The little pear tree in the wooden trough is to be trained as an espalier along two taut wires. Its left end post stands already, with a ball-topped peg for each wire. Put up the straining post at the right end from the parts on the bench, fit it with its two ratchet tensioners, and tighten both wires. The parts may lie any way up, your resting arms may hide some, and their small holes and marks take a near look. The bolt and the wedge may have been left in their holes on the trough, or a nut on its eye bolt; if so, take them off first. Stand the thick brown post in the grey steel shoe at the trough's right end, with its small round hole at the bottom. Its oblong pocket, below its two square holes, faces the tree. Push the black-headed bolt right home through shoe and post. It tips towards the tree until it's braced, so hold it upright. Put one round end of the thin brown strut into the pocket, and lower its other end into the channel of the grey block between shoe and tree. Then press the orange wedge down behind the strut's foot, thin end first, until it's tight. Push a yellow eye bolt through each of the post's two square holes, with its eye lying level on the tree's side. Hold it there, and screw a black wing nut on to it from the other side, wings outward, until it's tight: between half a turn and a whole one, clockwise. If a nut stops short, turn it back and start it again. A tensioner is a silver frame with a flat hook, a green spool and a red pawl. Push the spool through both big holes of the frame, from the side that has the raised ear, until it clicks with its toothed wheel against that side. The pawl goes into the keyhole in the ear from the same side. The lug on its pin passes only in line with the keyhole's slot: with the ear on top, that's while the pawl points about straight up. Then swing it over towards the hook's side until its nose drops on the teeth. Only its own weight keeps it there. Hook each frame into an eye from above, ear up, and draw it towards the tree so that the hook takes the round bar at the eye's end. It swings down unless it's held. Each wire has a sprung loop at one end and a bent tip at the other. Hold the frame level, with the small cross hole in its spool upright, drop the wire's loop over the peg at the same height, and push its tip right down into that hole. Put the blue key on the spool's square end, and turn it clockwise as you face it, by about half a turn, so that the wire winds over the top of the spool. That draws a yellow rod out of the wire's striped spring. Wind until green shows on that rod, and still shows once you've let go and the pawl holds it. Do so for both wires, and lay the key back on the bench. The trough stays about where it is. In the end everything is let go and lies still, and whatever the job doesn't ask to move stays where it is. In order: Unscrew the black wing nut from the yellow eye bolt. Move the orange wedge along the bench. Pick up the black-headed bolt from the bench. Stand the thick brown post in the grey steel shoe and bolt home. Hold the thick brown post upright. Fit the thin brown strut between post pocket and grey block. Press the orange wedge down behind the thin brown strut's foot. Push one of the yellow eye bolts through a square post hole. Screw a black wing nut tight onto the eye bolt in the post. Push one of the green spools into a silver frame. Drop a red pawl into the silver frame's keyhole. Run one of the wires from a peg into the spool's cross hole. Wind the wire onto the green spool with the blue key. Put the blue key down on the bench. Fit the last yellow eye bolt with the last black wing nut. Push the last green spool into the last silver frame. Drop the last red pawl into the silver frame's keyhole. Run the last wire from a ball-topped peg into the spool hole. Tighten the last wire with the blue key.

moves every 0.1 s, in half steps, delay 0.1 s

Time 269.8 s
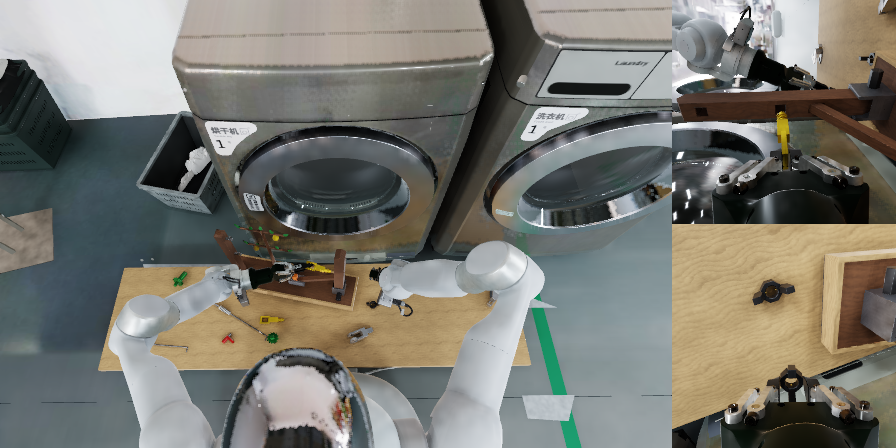C562 R529827370483589543406472521025e585684315 L475795367597503524497600498006e385718299

R487462455518488525490
R487464457518486525490
R488464463518486527490
R492466465518488527490
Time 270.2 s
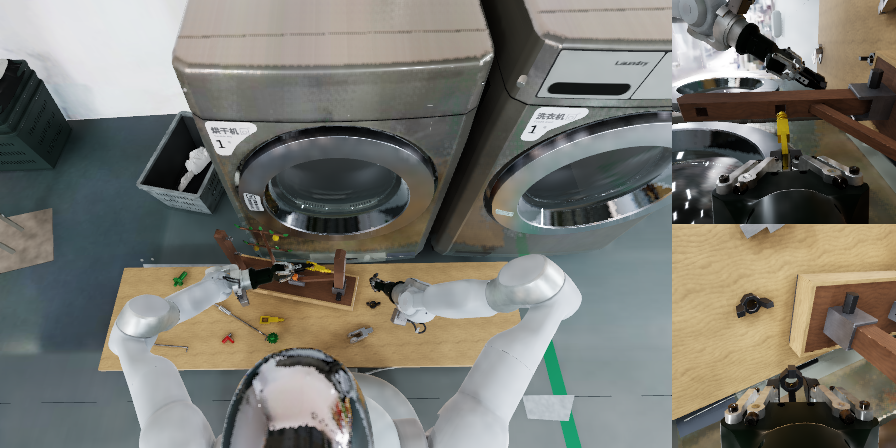C562 R525818363461575553413451504025e599684306 L475795367597503524497600498006e385718299

R492468469520488525490e560528446
R490470469518488525490e554534445
R489468479520488527490
R489468485522488526490
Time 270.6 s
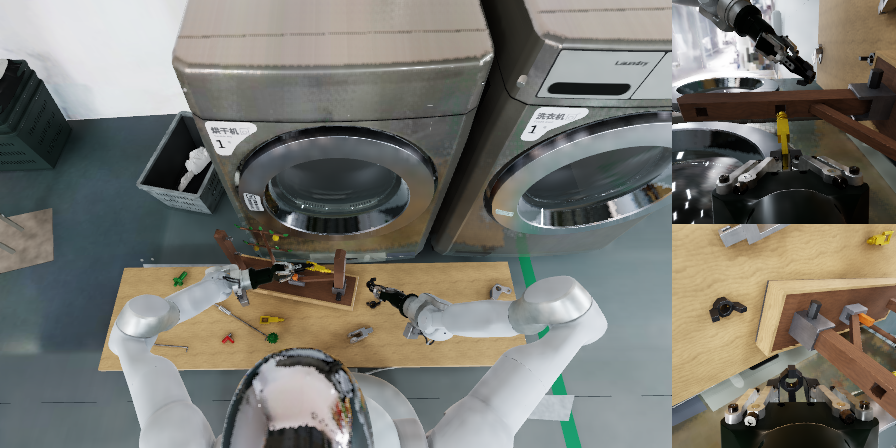C562 R520810358441557558425436486025e608689297 L475795367597503524497600498006e385718299

R493474487520488525490
R489474491520486525490e525548462
R492476497520488523490e521554463
R494474504522490526490
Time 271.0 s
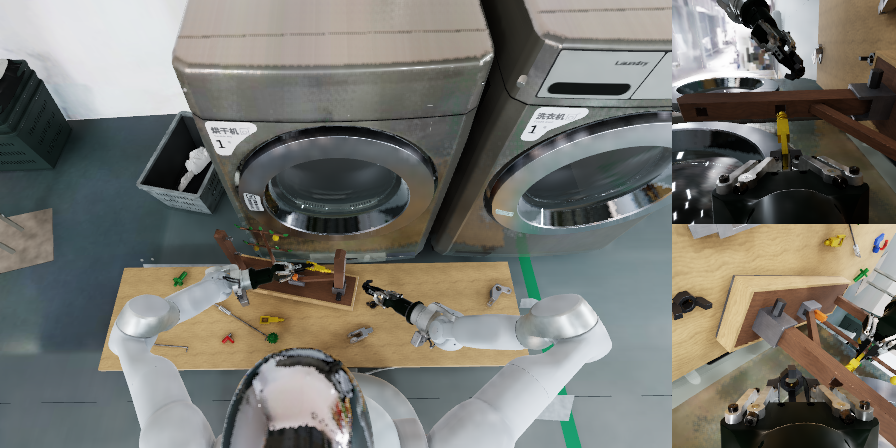C562 R517804355426535558440426469025e612698291 L475795367597503524497600498006e385718299

R490474503524488526490
R488480503522486526490
R485480507522486526490e487566491
R485484511522486526490e481572491
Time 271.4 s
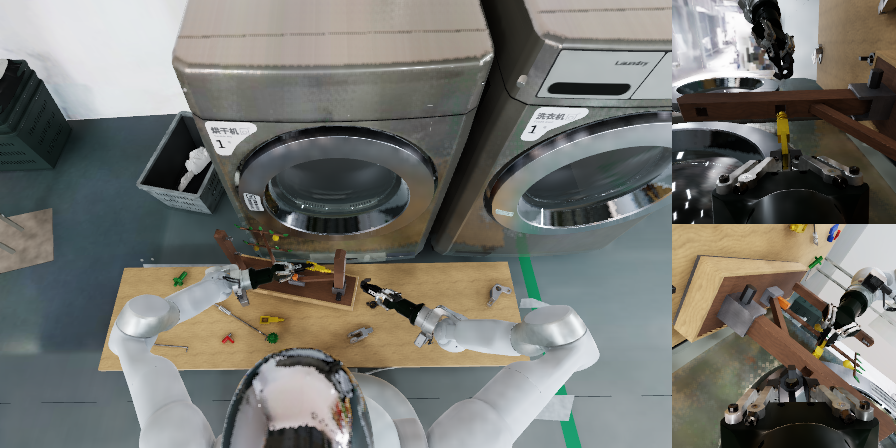C562 R514798354417513554458423453025e611708289 L475795367597503524497600498006e385718299

R487484517522488526490
R484486523522488526490
R485492519517488519490
R487498519513492513490
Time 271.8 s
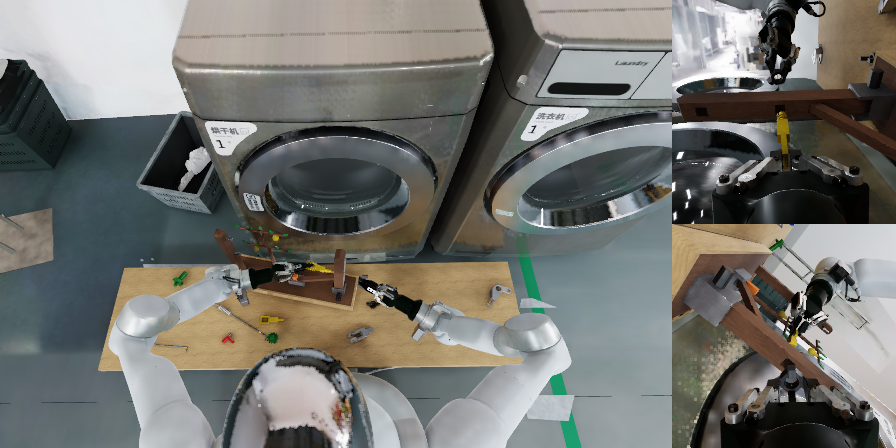C562 R511794357412487545479425437025e604724289 L475795367597503524497600498006e385718299

R491498515511494513490e473554488
R489500509509494511490e479550483
R497496516507498509490
R497496512504498504490
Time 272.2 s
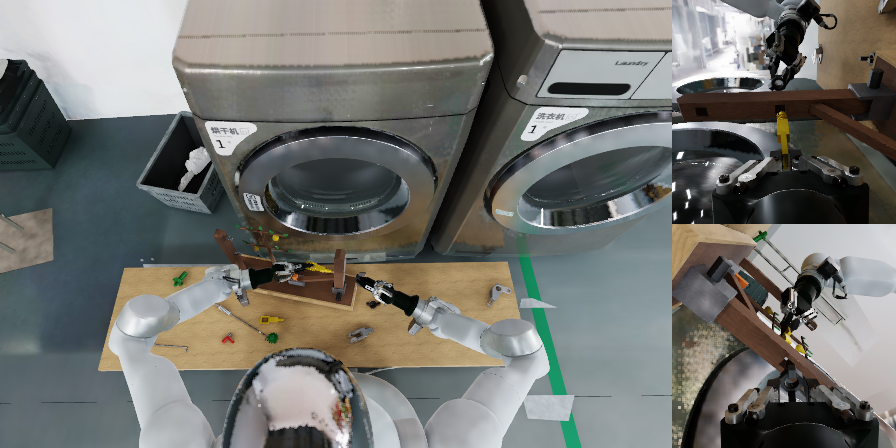C562 R510794358411478540487428432025e600732288 L475795367597503524497600498006e385718299

R496502502
R498500500
hold
hold
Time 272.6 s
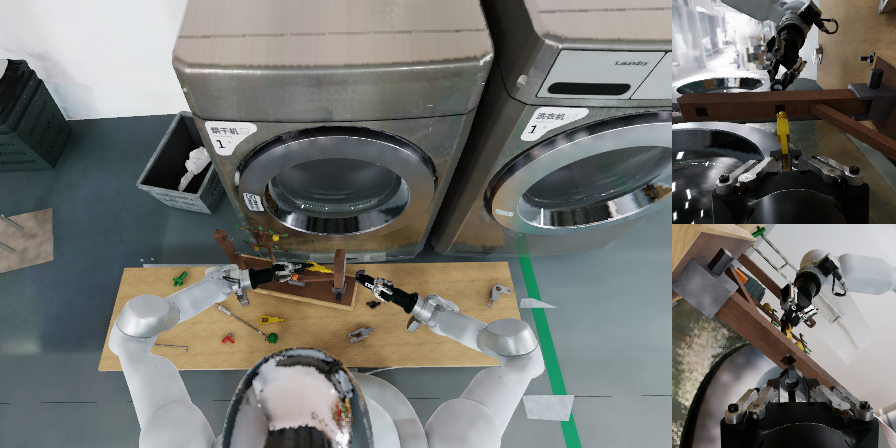C562 R510794360411477540488429431025e598733289 L475795367597503524497600498006e384718299

L500500498500494500495
L500498496502486498495
L501498492500486498495
L505500488500486498495
L505496492500488498495
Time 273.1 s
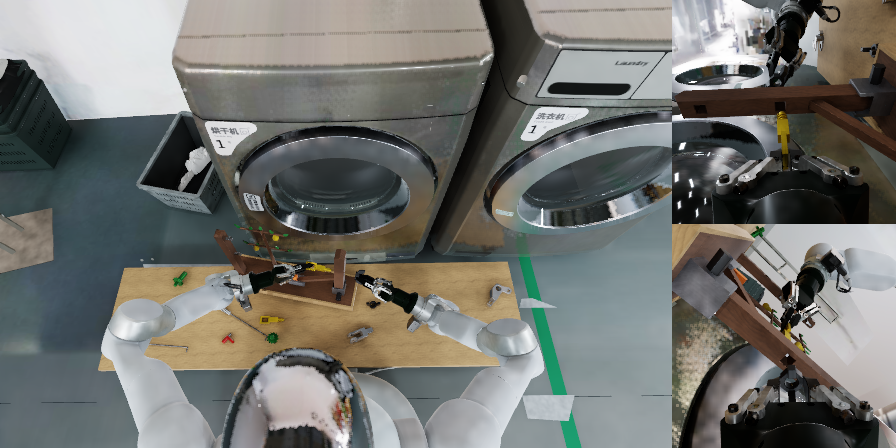C562 R510794360411477540488429431025e598733289 L475795367594503533497600500006e381718296

L503498490498492498495
L500498496
hold
hold
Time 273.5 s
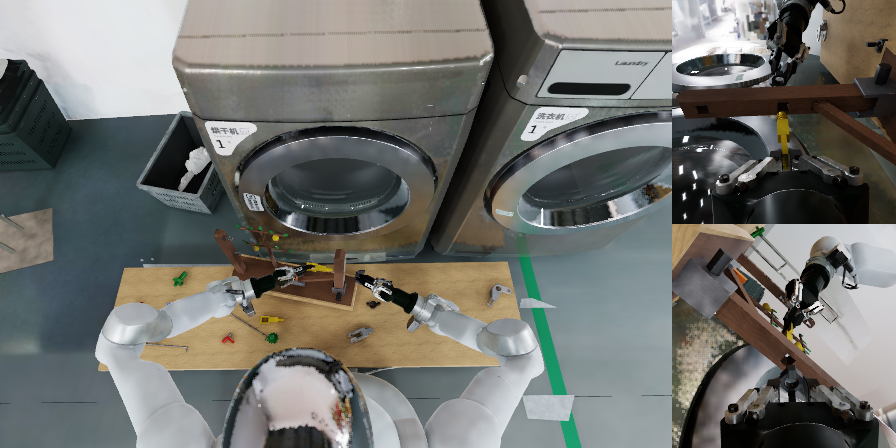C562 R510794359411477540488429431025e598733289 L475794366593502538498600500006e379718294

hold
L502502498
L506502496502500500495
L508502497
L510500497
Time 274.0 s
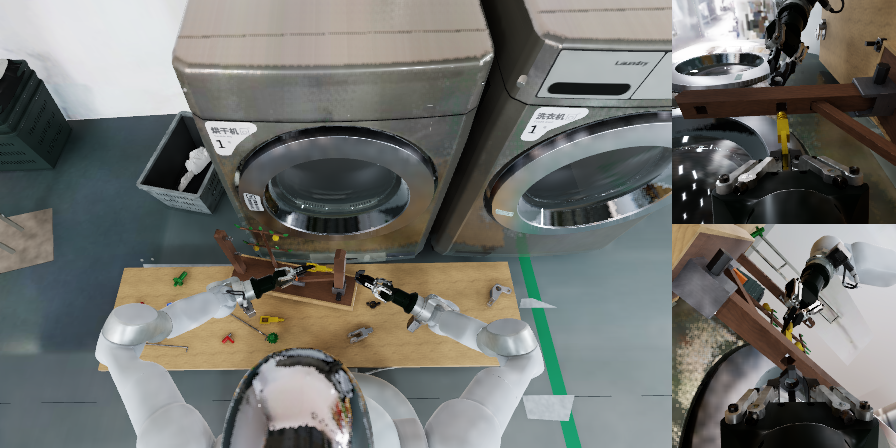C562 R510794359411477540488429431025e598733289 L475795366592502538498600500006e379718294

L512498497
L512498497
L512498499
L510500499
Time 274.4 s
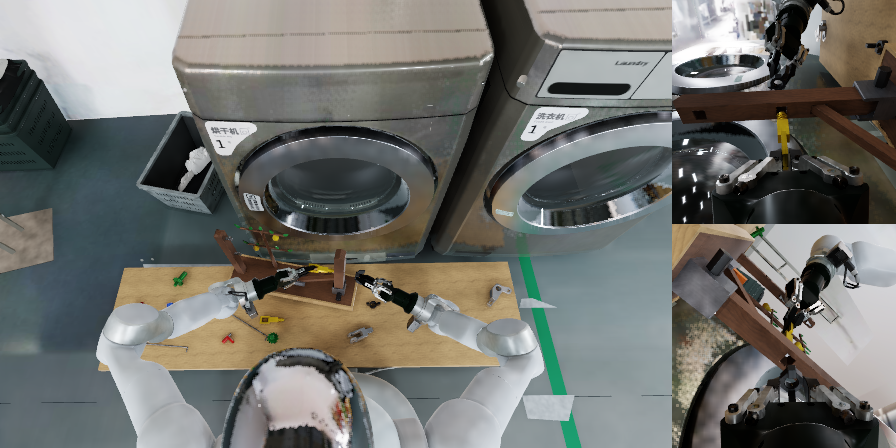C562 R510794359411477540488429431025e598733289 L477795366592502538498600500006e380718294

L510500499
L510500497
L512500497
L512500499
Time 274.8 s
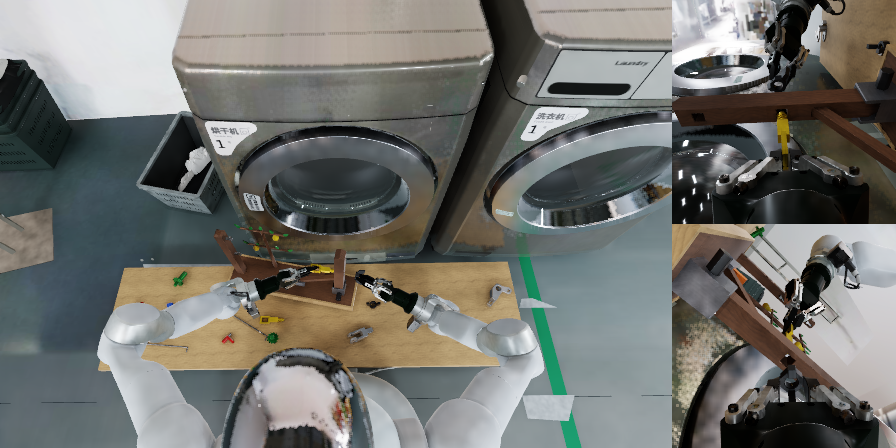C562 R510794359411477540488429431025e598733289 L479795365592502538498600500006e380718295

L512498499
L510498499
L510500497
L512500497
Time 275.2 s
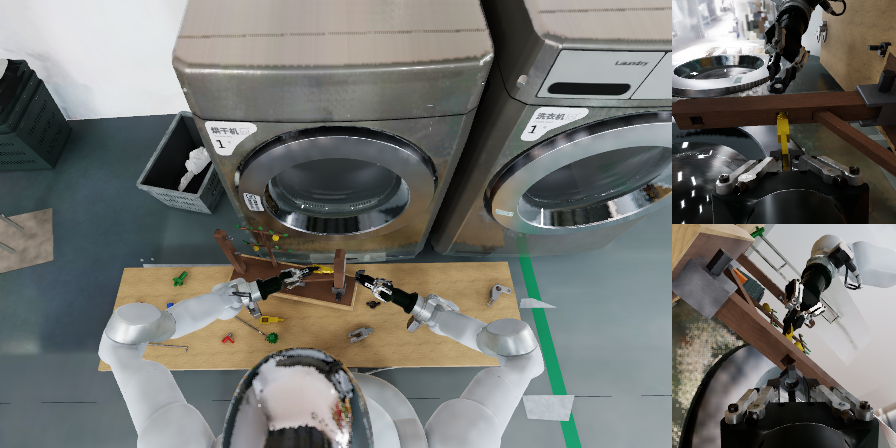C562 R510794359411477540488429431025e598733289 L480795365592502538498600500006e380719295

L516500495
L520500493
L500500500500500500495
L500500500
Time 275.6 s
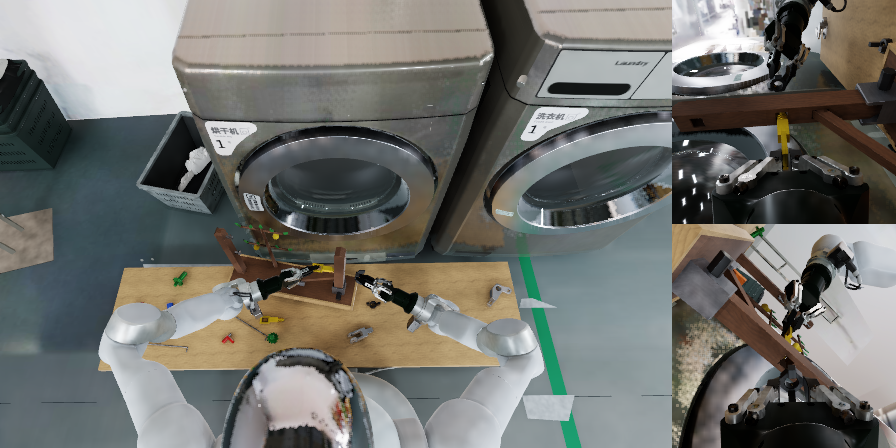C562 R510794359411477540488429431025e598733289 L480795366592502539498600501006e380719295

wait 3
L504500498
L506500496
L506498494502500498495
L509498491504502498495
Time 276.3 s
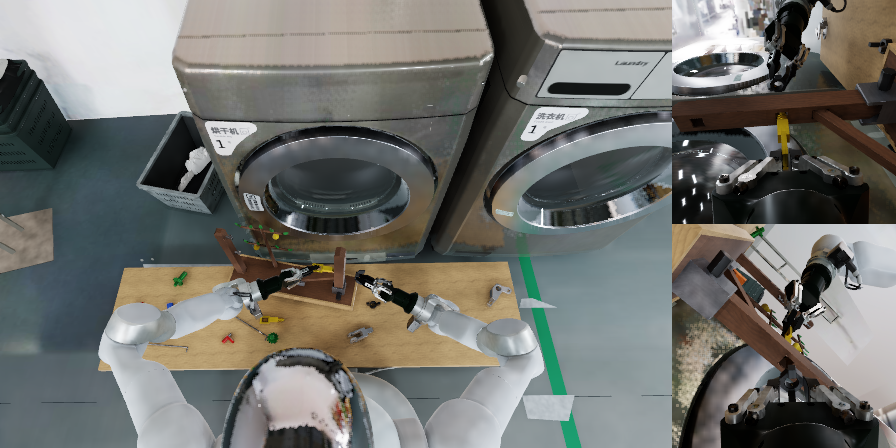C562 R510794359411477540488429431025e598733289 L480795366592501540498600501006e380719295

L508498495500502500495
L506496502494500502495
L500498506492500501495
L500500506494500500495
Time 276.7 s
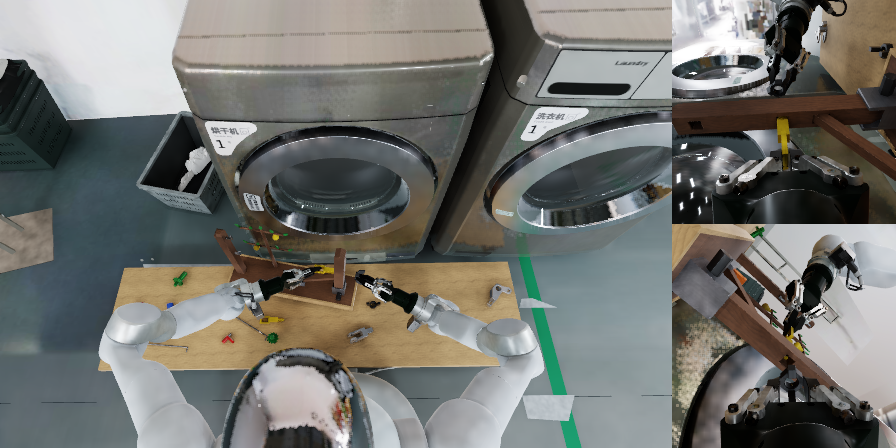C562 R510794359411477540488429431025e598733289 L482795365592503538498600499006e380718295

L498502504500500500495
L496504502504498500495
L496502496508498499495
L497502492510500497495
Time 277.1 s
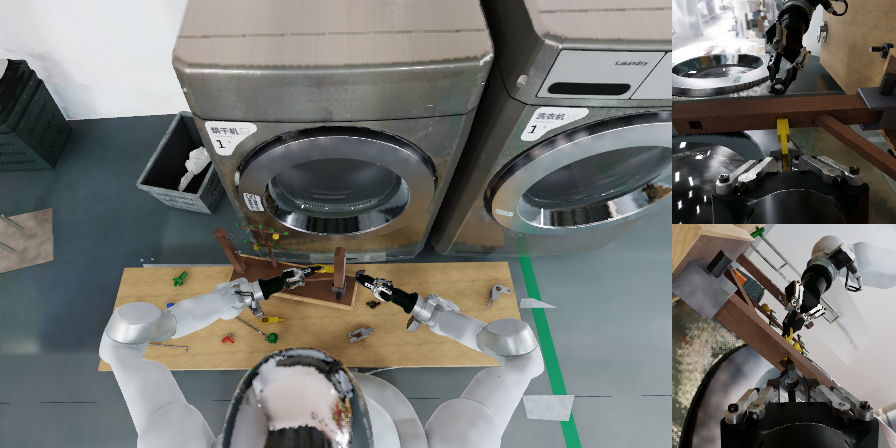C562 R510794359411477540488429431025e598733289 L482795365592502539498600500006e381719295

L496500498504500500495
L498500506496500502495
L498498504
hold
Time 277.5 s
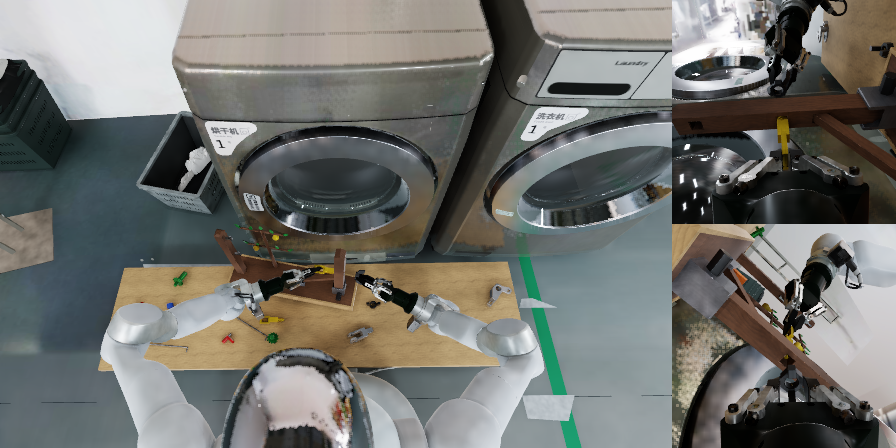C562 R510794359411477540488429431025e598733289 L482795365592501538498600501006e381719295

hold
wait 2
L502500502
L506500500
L508500499
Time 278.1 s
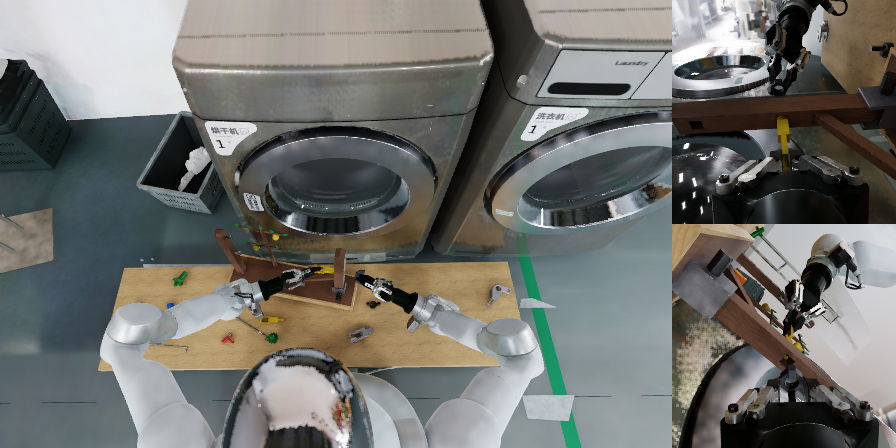C562 R510794359411477540488429431025e598733289 L481795365592501539498600501006e381719295

L510500497
L512500497
L512500497
L512500497
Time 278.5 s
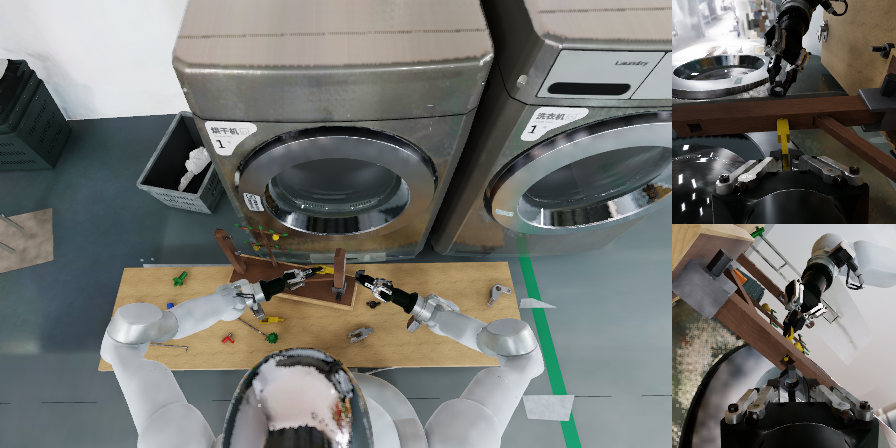C562 R510794359411477540488429431025e598733289 L483795365592501539498600501006e381719295

L512500499
L514500497
L518500493498504500495
L500500500500500500495
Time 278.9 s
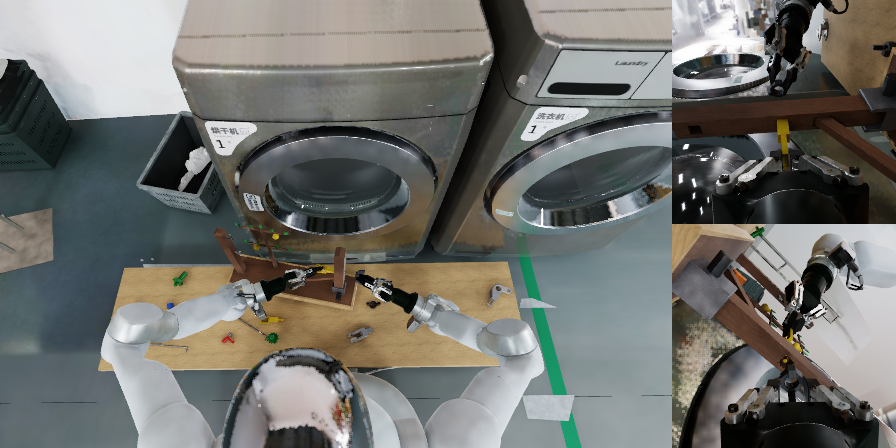C562 R510794359411477540488429431025e598733289 L483795365592502539498600501006e381719295

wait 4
L504500498
L506500496498502500495
L507498492500502498495
L509498491504502498495
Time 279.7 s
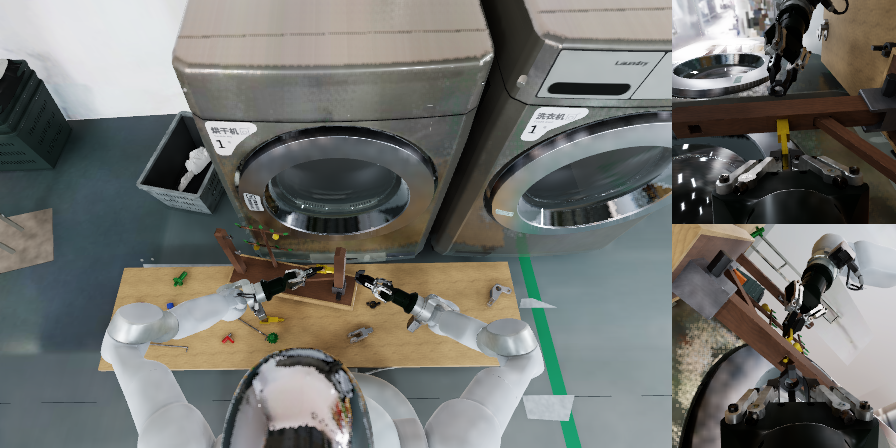C562 R510794359411477540488429431025e598733289 L483795365592501539498600501006e381719295

L508496495500502500495
L508496503494502500495
L510498503492502499495
L510500501492502501495
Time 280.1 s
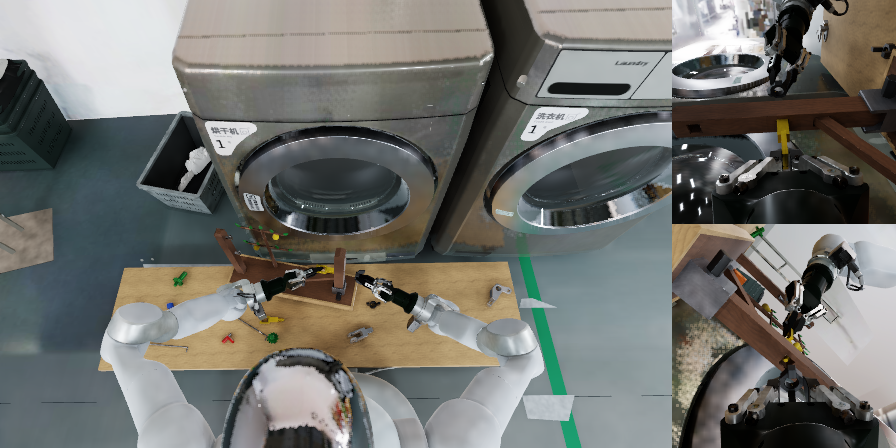C562 R510794359411477540488429431025e598733289 L483795365592502539498600499006e381719295

L508502497498502500495
L509502493504502498495
L507502488508502499495
L507500490510502499495
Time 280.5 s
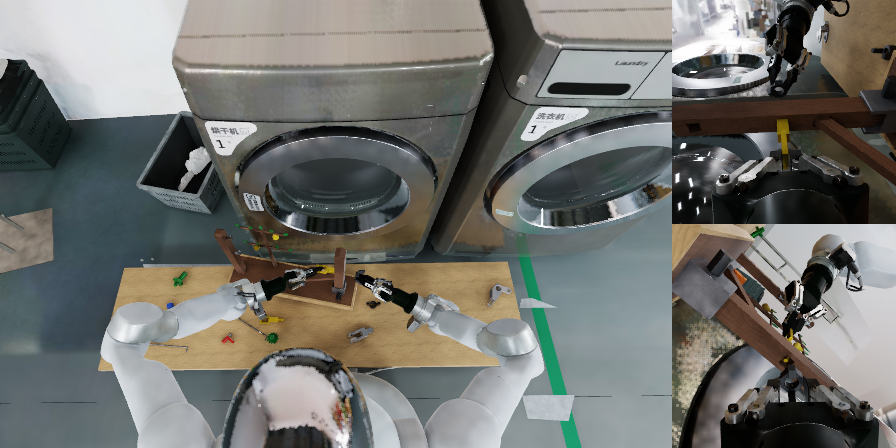C562 R510794359411477540488429431025e598733289 L483795365592501539498600501006e381719295

L506500494502500498495
L506500498494502500495
L508500499
L506498496
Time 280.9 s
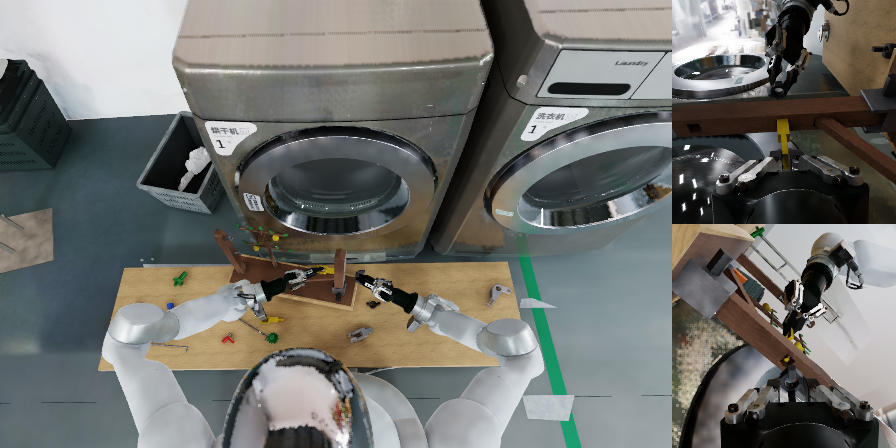C562 R510794359411477540488429431025e598733289 L483795365592501539499600501006e381720295

L506498496
L506498496
L506498496
L506498496
L504500498
L504500498
L508498497
L510498497
L514500495
L517498493
L500500500500500500495
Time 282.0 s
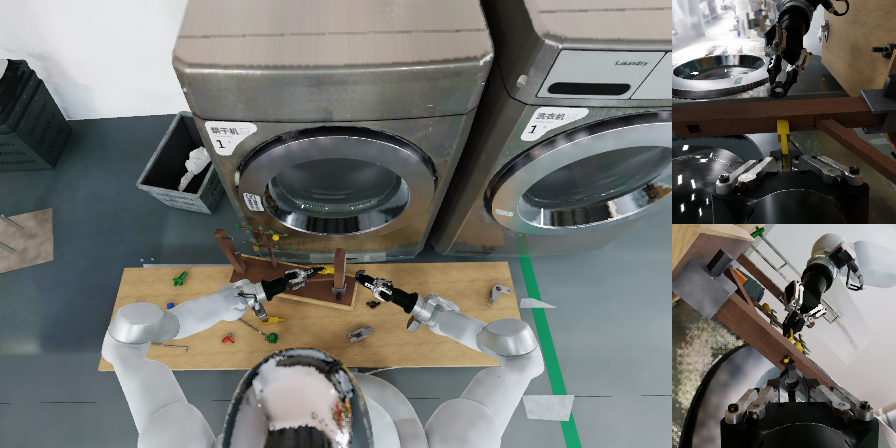C562 R510794359411477540488429431025e598733289 L484795365592501539498600501006e381719295

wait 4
L502500500
L504500498
L504498496502500498495
L504496494504500498495
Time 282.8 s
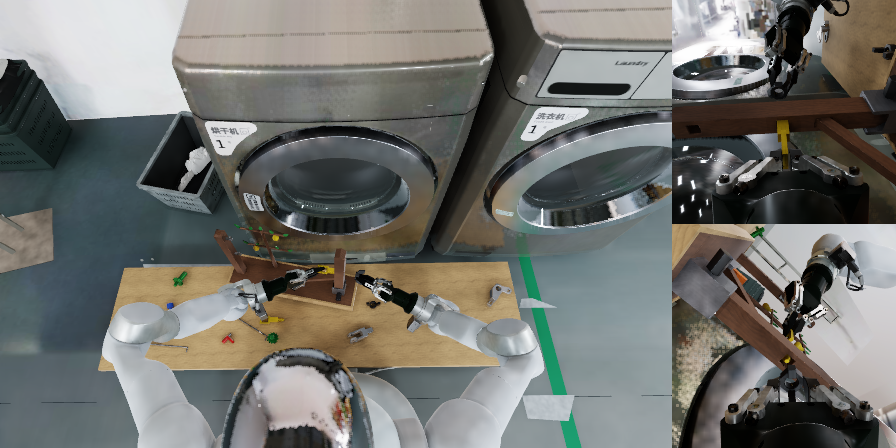C562 R510794359411477540488429431025e598733289 L484795365592501539498600501006e382719295

L506496496500502500495
L506496500494502500495
L506498502492500501495
L504500504494500502495
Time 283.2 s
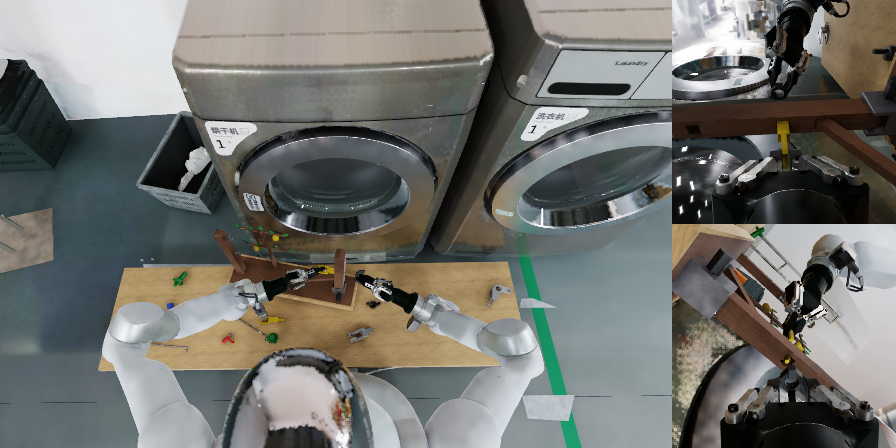C562 R510794359411477540488429431025e598733289 L485795365592502539498600499006e382719296

L502502500500500500495
L502504496504500498495
L500502494508500499495
L501500492510500499495
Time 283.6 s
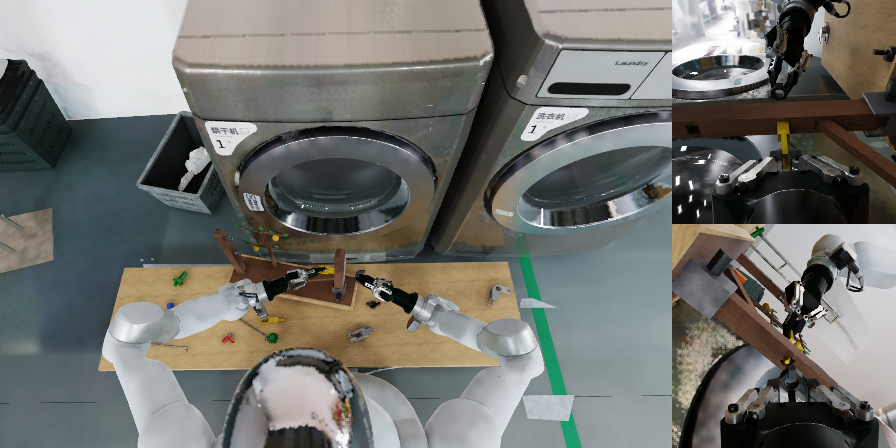C562 R510794359411477540488429431025e598733289 L485795365592501539498600501006e382719296

L500500496502500498495
L502500502494500500495
hold
hold
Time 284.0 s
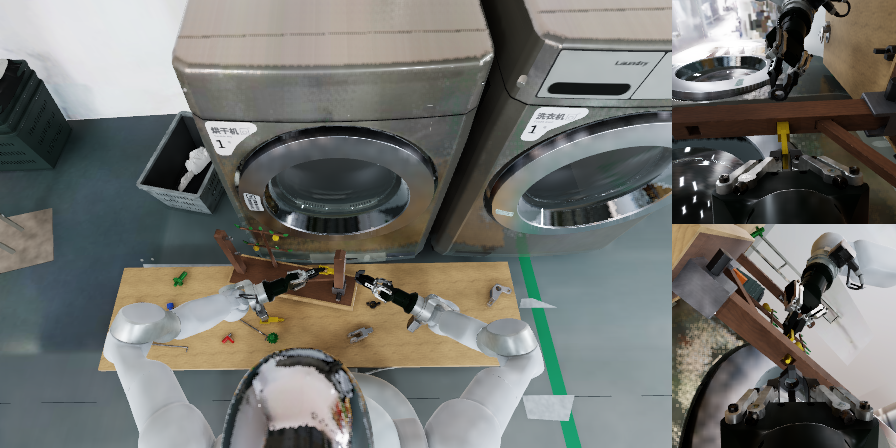C562 R510794359411477540488429431025e598733289 L485795364592501539499600501006e382720295

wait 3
L502500500
L506500498
L508500497
L510500497
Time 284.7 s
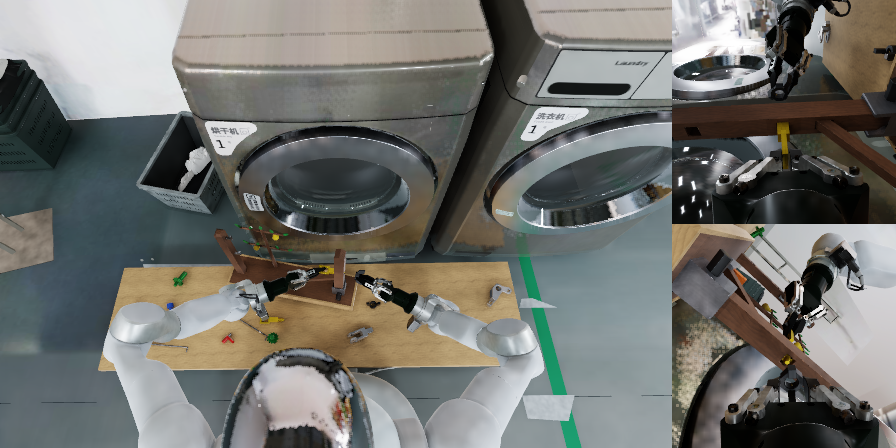C562 R510794359411477540488429431025e598733289 L485795365592501539499600501006e382720296

L514500495498506500495
L500500500500500500495
L500500500500500500495
hold
